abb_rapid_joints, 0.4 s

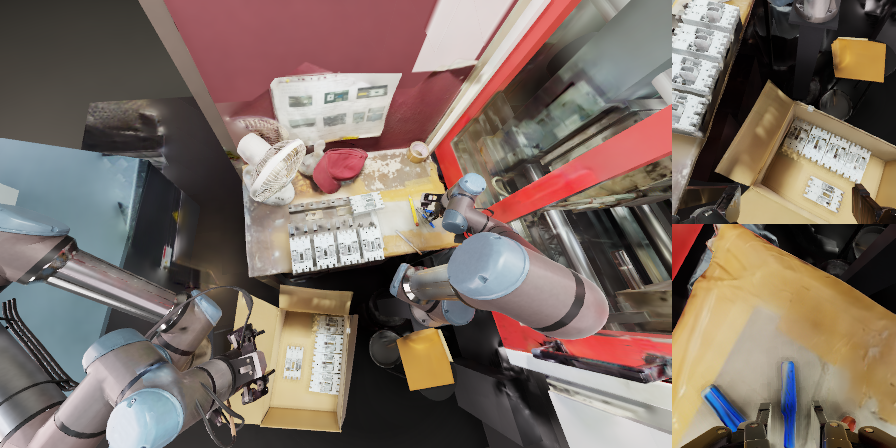R joints 53 -93 140 -137 -90 -65, 351 -553 30, -1 0 -100, -47 88 0, 35. L joints -42 -135 127 -96 -73 130, -8 131 292, 6 -35 -93, -98 -18 0, 88. Camera 76 -3 974, 31 -14 -94, -17 -98 8
T_ROB_R: MoveAbsJ [52.7,-92.8,140.4,-136.9,-90.4,-64.7], vmax, fine, tool0;
T_ROB_R: g_MoveTo 35.2;
T_ROB_L: MoveAbsJ [-42.3,-135.3,127.4,-95.7,-73.3,130.0], vmax, fine, tool0;
T_ROB_L: g_MoveTo 87.6;

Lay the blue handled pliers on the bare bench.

T_ROB_R: MoveAbsJ [52.5,-90.5,141.6,-140.5,-90.5,-64.9], vmax, fine, tool0;
T_ROB_R: g_MoveTo 0.0;
